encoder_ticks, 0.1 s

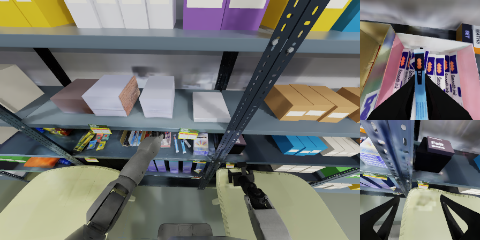R joints 32 -9 -4 118 0 -35 0, 413 -296 115, 79 -8 -61, 2 -99 16, 89. L joints 25 18 -30 -62 47 33 -27, 744 228 41, 65 8 -76, 12 -99 -1, 21. Torso joints -65. Base. Camera 157 60 842, 69 -1 -73, 0 -100 1
2409,1946,2004,3390,2043,1655,2048,89,2327,2256,1709,1343,2588,2422,1745,21,-65,0,0,2048

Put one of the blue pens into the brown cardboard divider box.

2409,1946,2004,3390,2043,1655,2048,90,2327,2256,1709,1343,2588,2423,1745,16,-65,0,0,2048
